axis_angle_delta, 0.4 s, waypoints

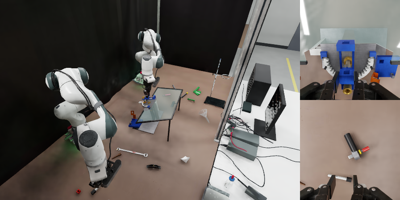R 533 -824 280, -4 5 -100, 3 -100 -5, 36. L 346 -43 265, 0 -1 -100, 16 -99 1, 30. Camera 954 -1103 1122, -39 70 -60, 88 48 0

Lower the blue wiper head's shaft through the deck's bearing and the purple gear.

right position: 0.0 0.0 0.0; rotation: -0.70 0.66 -0.28 0.1; gripper: 3.5
left position: 0.6 -0.1 -2.2; rotation: 0.77 0.61 0.22 0.9; gripper: 0.0
